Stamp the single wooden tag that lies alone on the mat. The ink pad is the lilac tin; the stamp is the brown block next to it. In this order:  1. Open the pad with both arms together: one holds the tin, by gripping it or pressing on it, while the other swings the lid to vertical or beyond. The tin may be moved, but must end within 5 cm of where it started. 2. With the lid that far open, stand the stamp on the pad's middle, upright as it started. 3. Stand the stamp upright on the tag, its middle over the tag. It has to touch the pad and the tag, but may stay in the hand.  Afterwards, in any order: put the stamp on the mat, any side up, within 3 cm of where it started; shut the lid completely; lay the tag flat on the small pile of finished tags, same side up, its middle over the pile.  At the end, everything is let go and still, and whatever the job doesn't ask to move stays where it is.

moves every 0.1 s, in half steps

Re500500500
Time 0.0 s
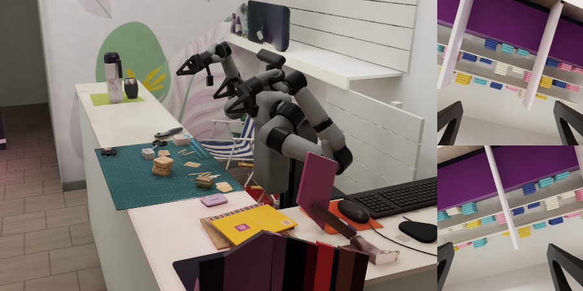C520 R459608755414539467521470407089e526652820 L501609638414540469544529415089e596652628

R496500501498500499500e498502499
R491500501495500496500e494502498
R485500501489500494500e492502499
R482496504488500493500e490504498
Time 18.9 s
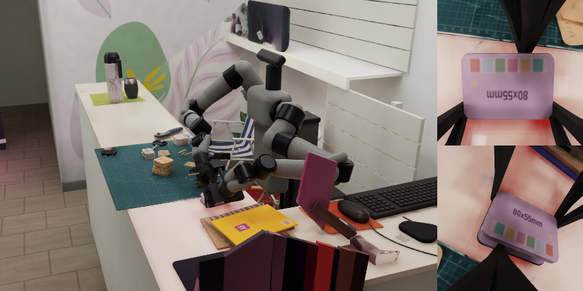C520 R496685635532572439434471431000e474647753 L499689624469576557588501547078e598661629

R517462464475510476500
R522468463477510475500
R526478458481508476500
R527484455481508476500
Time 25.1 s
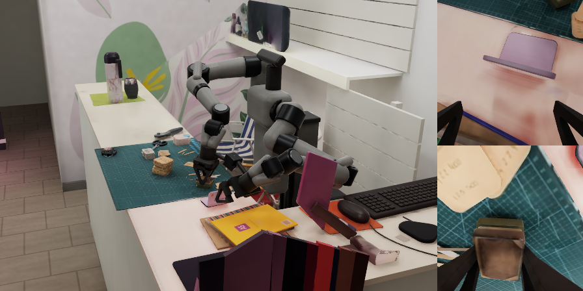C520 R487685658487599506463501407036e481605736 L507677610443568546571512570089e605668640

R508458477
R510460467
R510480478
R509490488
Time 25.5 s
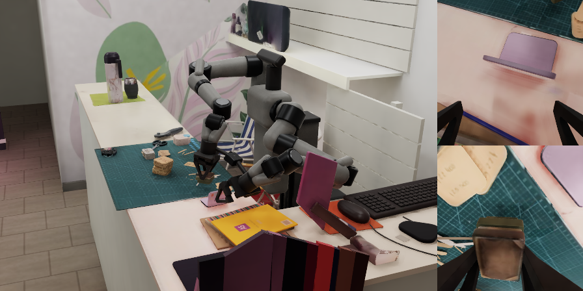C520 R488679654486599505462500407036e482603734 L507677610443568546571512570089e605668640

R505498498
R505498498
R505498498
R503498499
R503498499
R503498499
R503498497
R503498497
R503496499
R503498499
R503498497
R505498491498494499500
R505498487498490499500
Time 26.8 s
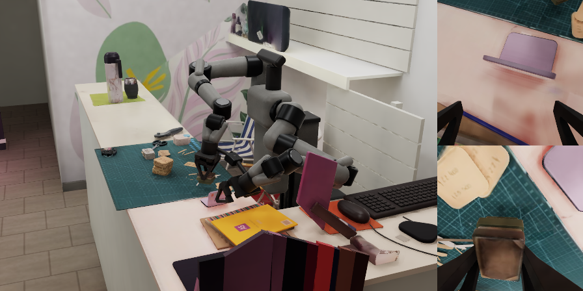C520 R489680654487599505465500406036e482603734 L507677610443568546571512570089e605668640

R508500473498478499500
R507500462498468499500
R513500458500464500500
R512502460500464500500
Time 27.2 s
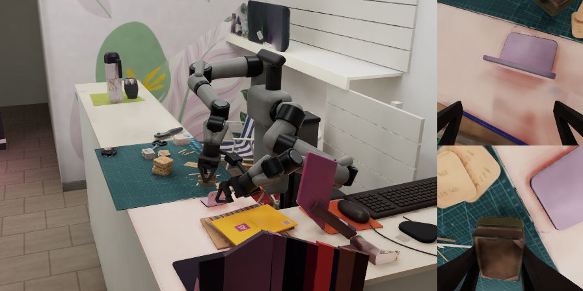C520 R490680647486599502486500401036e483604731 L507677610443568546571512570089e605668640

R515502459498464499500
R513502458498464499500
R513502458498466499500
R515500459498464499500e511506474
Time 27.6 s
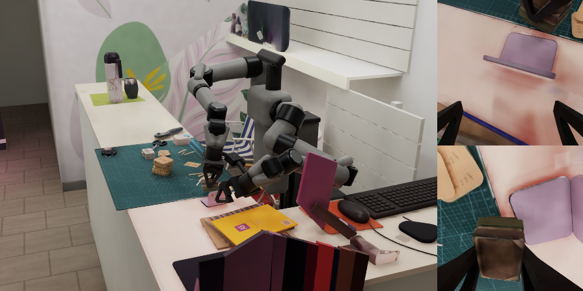C520 R492681640486599499509500400036e484606728 L507677610443568546571512570089e605668640

R515502459500464500500e512504472
R514500456498464499500
R515500459496466499500
R513504464496472499500
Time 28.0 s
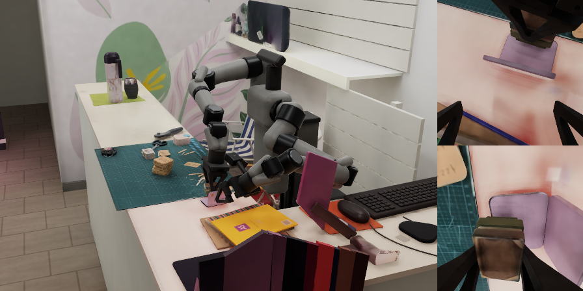C520 R494681633486599496536501407036e486608722 L507677610443568546571512570089e605668640

R510506474498482499500
R509508482499490497500
R509510488497494497500
R505512491
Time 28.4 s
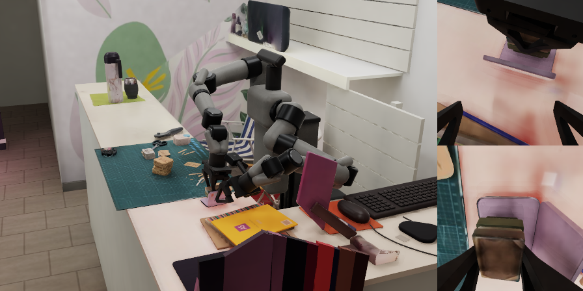C520 R495683630487599495542501409036e487610719 L507677610443568546571512570089e605668640

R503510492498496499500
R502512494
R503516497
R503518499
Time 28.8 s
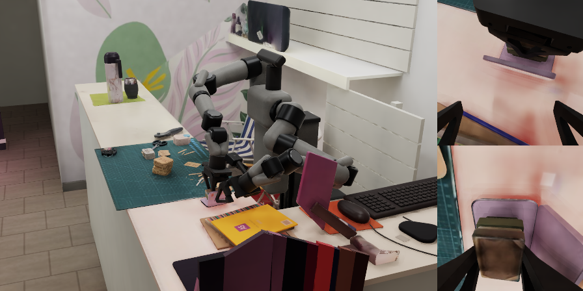C520 R496685629487599494543500410036e487611719 L507677610443568546571512570089e605668640

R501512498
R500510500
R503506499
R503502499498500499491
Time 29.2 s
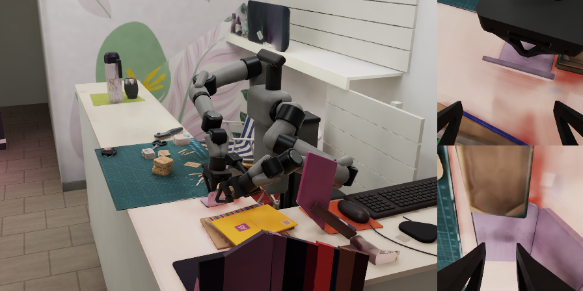C520 R496686629488599494544500410029e487611719 L507677610443568546571512570089e605668640

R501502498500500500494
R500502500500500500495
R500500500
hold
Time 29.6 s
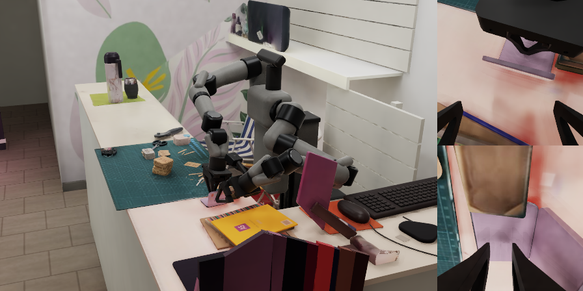C520 R496686629488599494544500410021e487611719 L507677610443568546571512570089e605668640

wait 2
R506488502500500500505
R511474506500500500505
R529462513500500500516
R536452517498502499514
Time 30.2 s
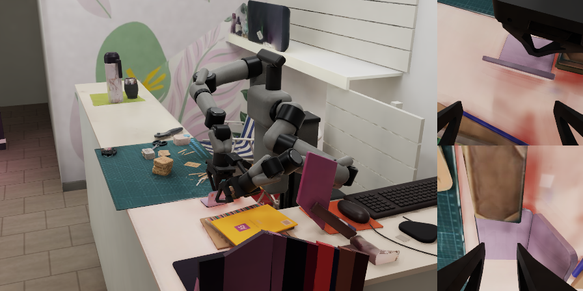C520 R500682631488599494544500410033e487609720 L507677610443568546571512570089e605668640

R541468521500500500520
R534484519500500500514
R528494517500502500507
R523494513
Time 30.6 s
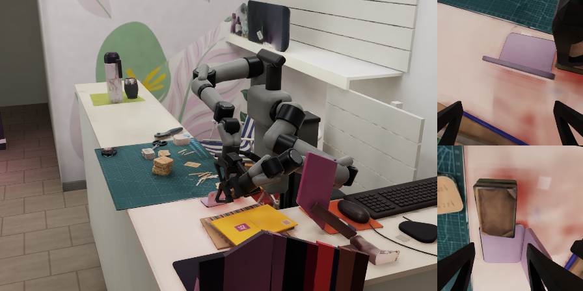C520 R507678634489599493544499410049e487606722 L507677610443568546571512570089e605668640

R512498509
R509500510500500500508
R511500510500500500508e506486502
R516500510502500501505e508484501
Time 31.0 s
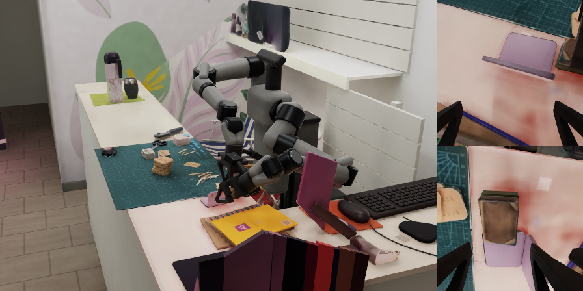C520 R509678635489599494544499410056e487605723 L507677610443568546571512570089e605668640

R514498507
R514500507
R516500508
R509500505
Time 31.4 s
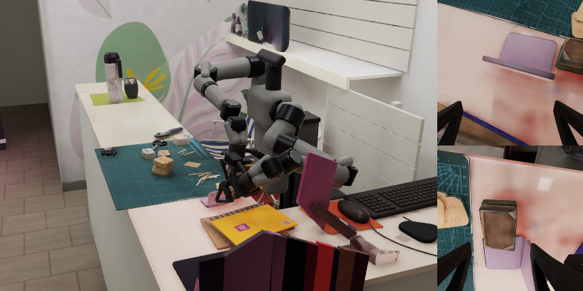C520 R512677636488599494545500410056e488603723 L507677610443568546571512570089e605668640

R503500503
hold
hold
R499508502
R499516504
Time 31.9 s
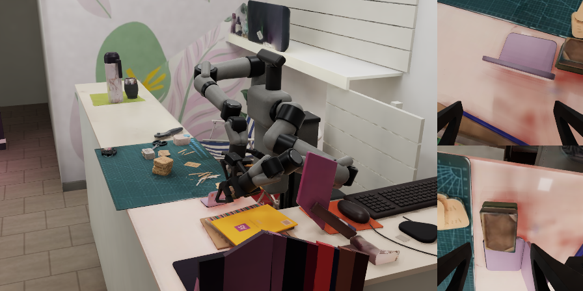C520 R512678637488599494544500410056e488603722 L507677610443568546571512570089e605668640

R497530503
R497540501
R496540501498500499500
R499534497
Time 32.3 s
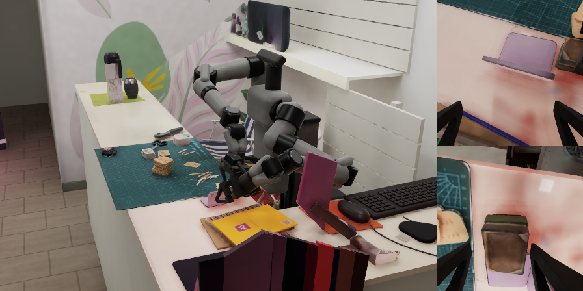C520 R511685638488599494545500410056e487605722 L507677610443568546571512570089e605668640

R499518496498500499494
R499508497498500499494
R499498496498500499488
R499498496498500499488
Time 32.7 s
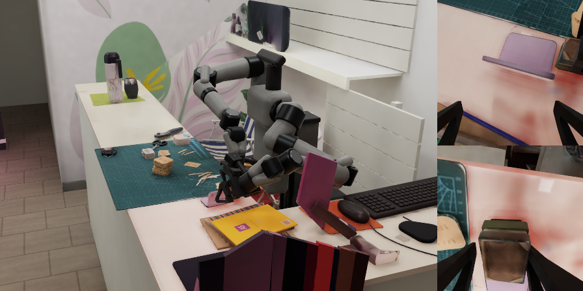C520 R511687638488599494545500411043e487606722 L507677610443568546571512570089e605668640

R501500496498500499488
R501500498498500499488
R501500498500500500488
R499500497500500500494
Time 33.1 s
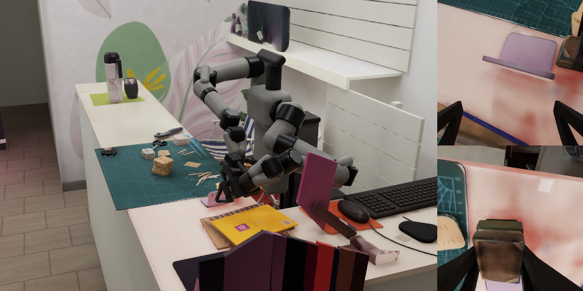C520 R511687638488599494545500411036e487606722 L507677610443568546571512570089e605668640

R501500498500500500494
R499486497498500499494
R499472497498500499504
R492464493
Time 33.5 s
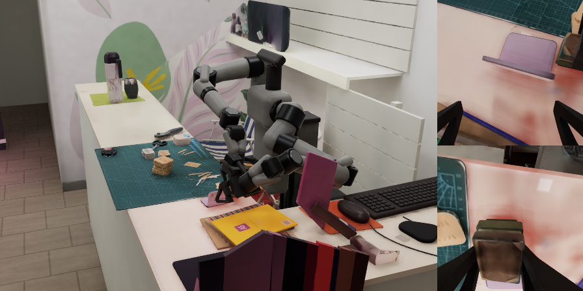C520 R511686638488599493544499410036e487606722 L507677610443568546571512570089e605668640

R486460491
R489476494
R493488495
R496496499
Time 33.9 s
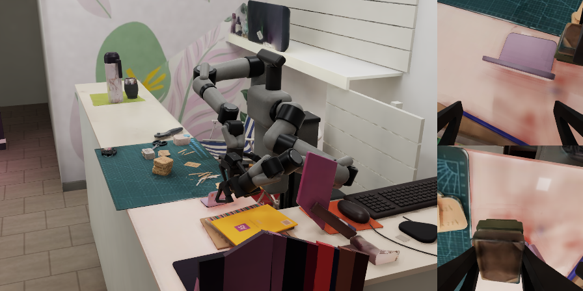C520 R510681637489599493545499411036e487605723 L507677610443568546571512570089e605668640

R498496499
R498496499
R498496499
R499496497
R499496497
R501496498
R501496498
R501496498
R501496498
R501496498
R486496491
R472498483
R454502475500504500500
R454504475
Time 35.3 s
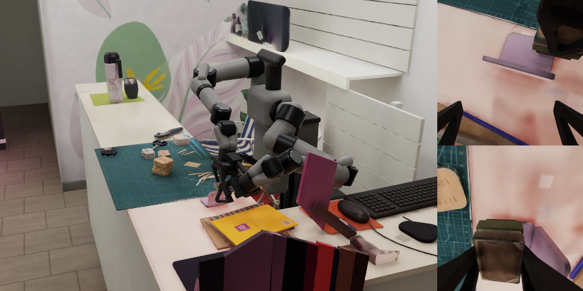C520 R502681634488599494543499410036e487605722 L507677610443568546571512570089e605668640

R464504476
R473504480
R481504482
R490510488
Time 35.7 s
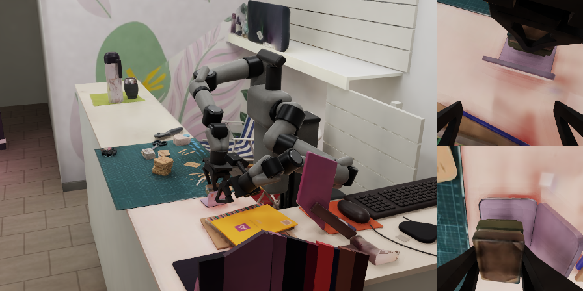C520 R496681630488599494543499410036e487608720 L507677610443568546571512570089e605668640

R496514492500500500500
R499518496
R499516497
R498518499
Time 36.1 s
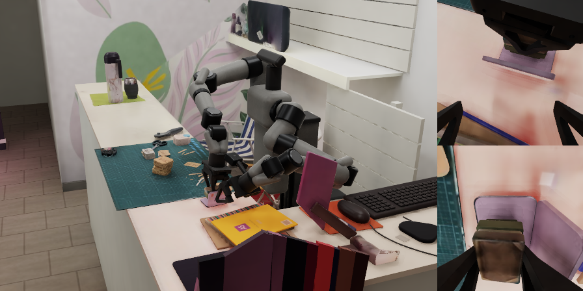C520 R495683629488599494542499409036e487609719 L507677610443568546571512570089e605668640

R500520500
R503520499
R503514499
R501508498
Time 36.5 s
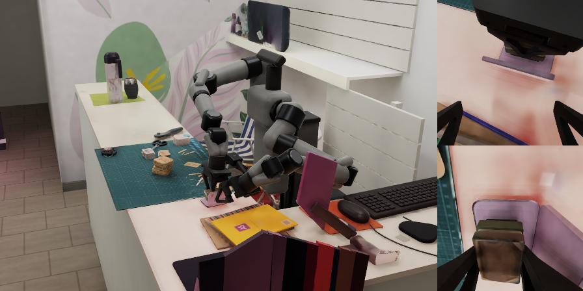C520 R495685629488599494543500410036e487610719 L507677610443568546571512570089e605668640

R503508499
R502508501
R502508501
R502508501
R501508503
R501508503
R502508501
R501508503
R501506503
R501508503
R501508503
R493484519
R485464535
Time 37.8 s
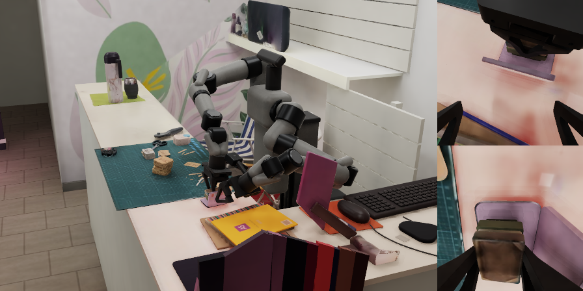C520 R496684631489599494543499410036e487609721 L507677610443568546571512570089e605668640

R475462557500506500500
R468472565499512502500
R470482570499516502500
R473492573499520502500
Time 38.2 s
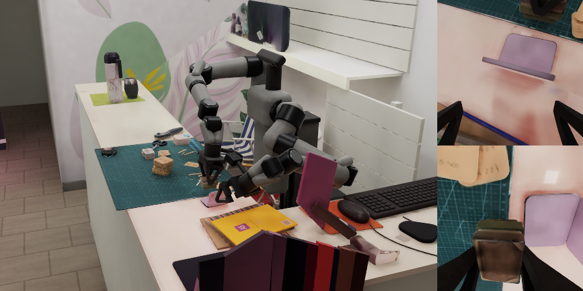C520 R491679643488599494537499407036e483603732 L507677610443568546571512570089e605668640

R477498575500524500500
R479500575500526500500
R485498546500516500500
R487498546500516500500
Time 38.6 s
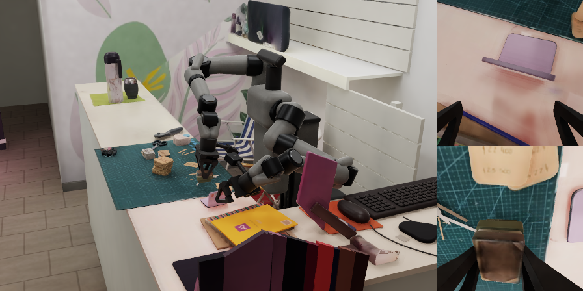C520 R487679655488599496524499403036e481599743 L507677610443568546571512570089e605668640

R487498559500520500500
R483500577500524500500
R482500549499518502500
R487498548499518502500
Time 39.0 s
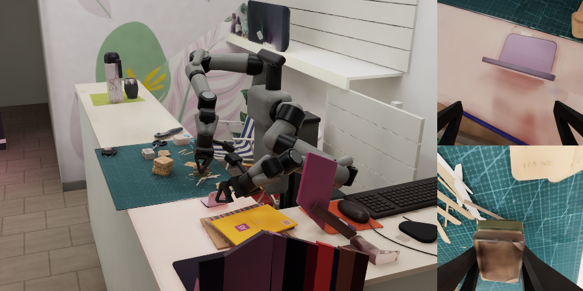C520 R484679667487599498510499400036e482595753 L507677610443568546571512570089e605668640

R489498560500520500500
R485500577500524500500
R483498547499518502500
R489498547500516500500
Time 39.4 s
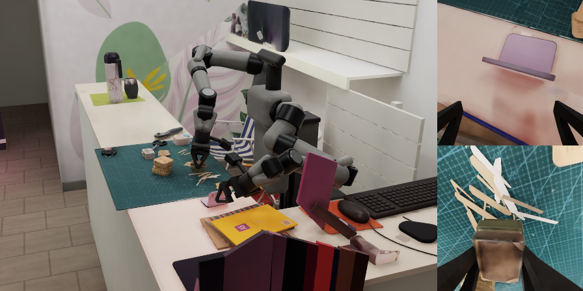C520 R482679678487599500497500400036e484593762 L507677610443568546571512570089e605668640

R490498558500520500500e511494551
R483500577500526500500
R484500550500518500500
R490502550500518500500
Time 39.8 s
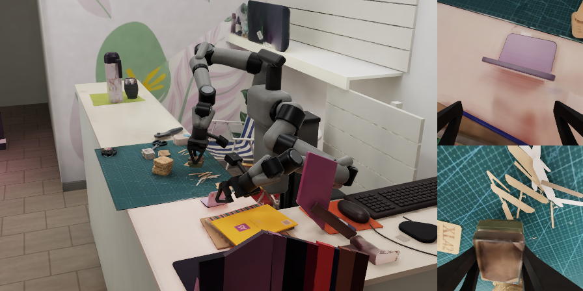C520 R479679689487599502484500401036e487591771 L507677610443568546571512570089e605668640

R490498558498522499500
R485500576500526500500
R485498548499518502500
R492504540499516502500
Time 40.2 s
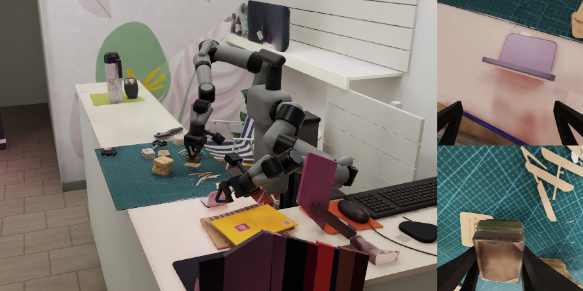C520 R476679700487599504470500405036e491590779 L507677610443568546571512570089e605668640

R493510542498518499500
R493512549501520498500
R490508539499518502500e521488518
R499504521499510502500e517486506
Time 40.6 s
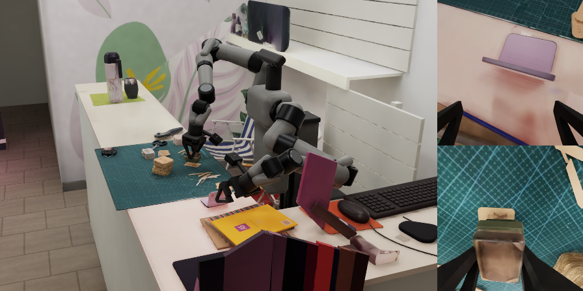C520 R475682708488599506460500408036e494589783 L507677610443568546571512570089e605668640

R501508509
R499514502497504501500
R499518504
R502518505
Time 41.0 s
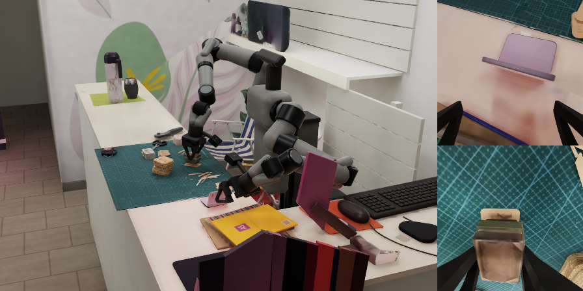C520 R475684709488599505457499410036e494589783 L507677610443568546571512570089e605668640

R502512501500502500500
R500512500
R500516500e497496486
R499518502e497496484
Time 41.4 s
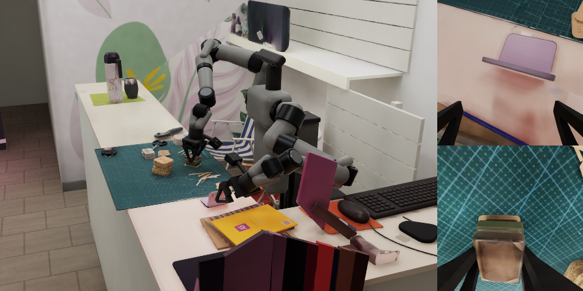C520 R475686709488599504457499410036e493589782 L507677610443568546571512570089e605668640

R499512502
R501512504
R501510504
R502510505
R501510504
R501510504
R501510504
R500510506
R501510504
R501510504
R501510504
R502510505
R501510504
R501510504
R501490503 L500500500500500500494
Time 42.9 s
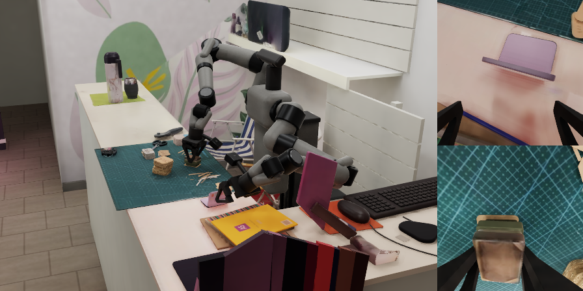C520 R475686709487599504457499410036e493588781 L507677610443568546571512570088e605668640

R503468499 L500500500500500500494
R511462470 L500500500500500500488
R513462441 L500500500500500500488
R517482447502496501500 L500500500500500500488
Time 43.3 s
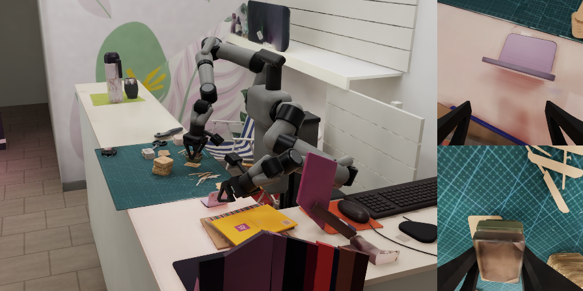C520 R477680702488599504458499409036e493587777 L507677610443568546571512570071e605668640

R517494449 L500500500500500500488
R516498440 L500500500500500500488
R520498427500498500500 L500500500500500500488
R519504454 L500500500500500500488
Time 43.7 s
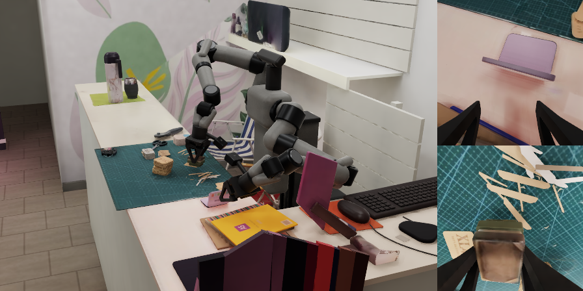C520 R480679690487599504459499409036e488588766 L507677610443568546571512570051e605668640

R516502455 L500500500500500500488
R516500444501500498500 L500500500500500500488
R521498425 L500500500500500500488
R522502457 L500500500500500500488
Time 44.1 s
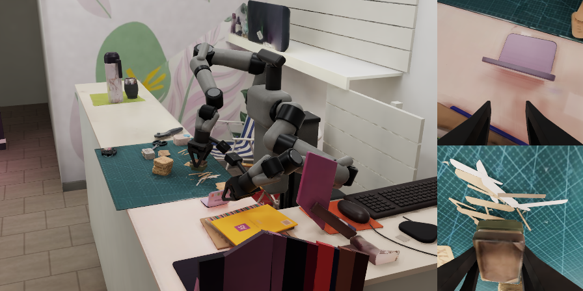C520 R482679679487599504460499408036e485591756 L507677610443568546571512570031e605668640

R518502457503498499500 L500500500500500500488
R519500443 L500500500500500500488
R524498423 L500500500500500500488
R523502453 L500500500500500500489
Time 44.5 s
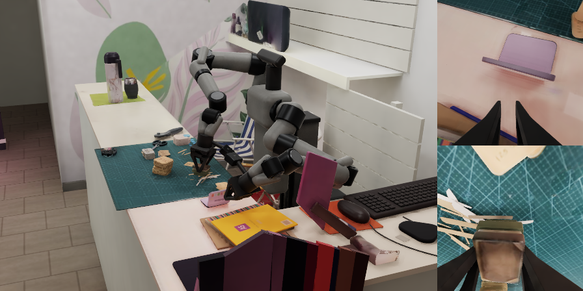C520 R485679668487599505461499408036e485593745 L507677610443568546571512570011e605668640

R518508457501498498500 L500500500500500500492
R516512444 L500500500500500500495
R519510441
R523520461
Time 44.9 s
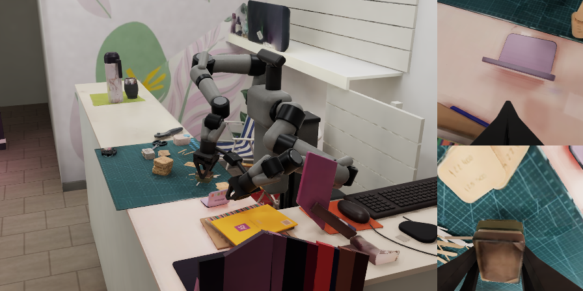C520 R488682658488599505462500408036e485596736 L507677610443568546571512570000e605668640

R509534480
R502530490
R498524499
R498510499499500502520
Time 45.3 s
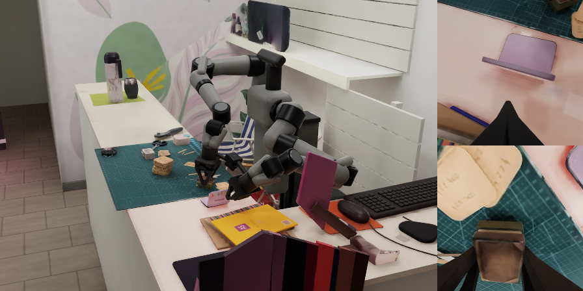C520 R489686657488599505461500408039e485599733 L507677610443568546571512570000e605668640

R498506499499500502520
R497504501499500502514
hold
hold
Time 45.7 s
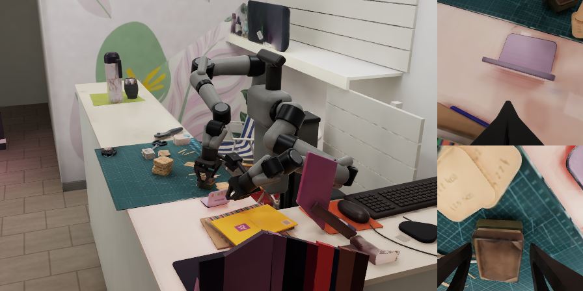C520 R489686656488599505462500408055e485600733 L507677610443568546571512570000e605668640

hold
hold
R499484502
R500466500
R503470499
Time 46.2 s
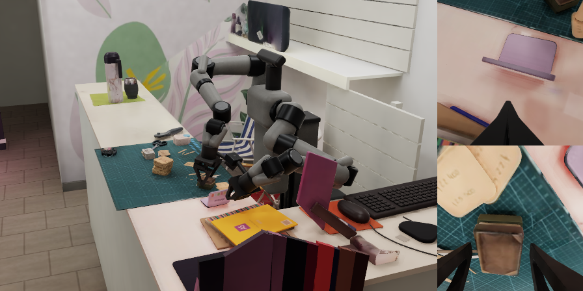C520 R489685657487599505462500408055e485599733 L507677610443568546571512570000e605668640

R502470494495498496500
R504474495494498494500
R503472491494498494500
R506480494496496494500
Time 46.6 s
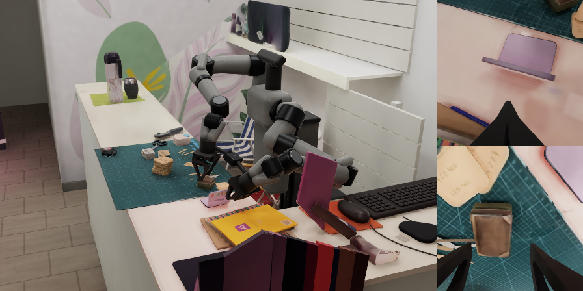C520 R488679655489599500462496408055e484597736 L507677610443568546571512570000e605668640

R510482495496496494500
R507484492494496494500
R507484488492496493500
R507486488490494492500
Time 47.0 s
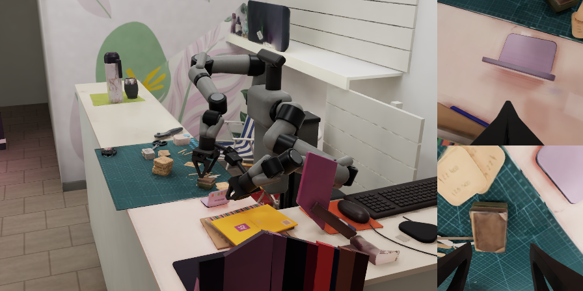C520 R488677654492600496464494407055e484597738 L507677610443568546571512570000e605668640

R506490489492496493500
R506494496
R505494498
R506494496
R506494496
R506494496
R506494496
R508496496
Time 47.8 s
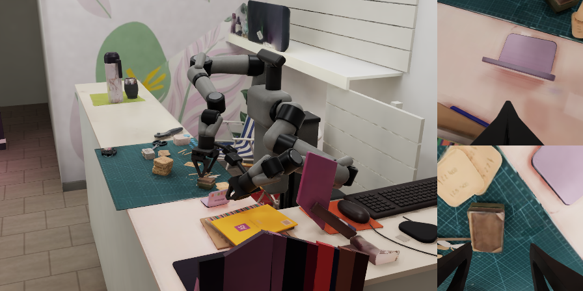C520 R488676653494600494464492407055e483598739 L507677610443568546571512570000e605668640

R508496496
R505496498
R505496498
R505498498
R504498499
R504498499
R504498499
R505498498
R505498498
R504498499
R504498499
R503500491495496496494
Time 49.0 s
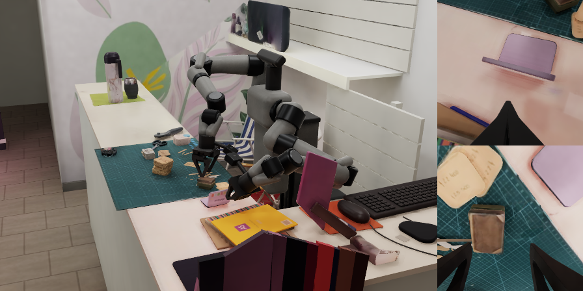C520 R489676653494600494465492407055e483598739 L507677610443568546571512570000e605668640

R502502484488496493494
R500506470478494485488
R501510462471490481488
R500512460469488480488
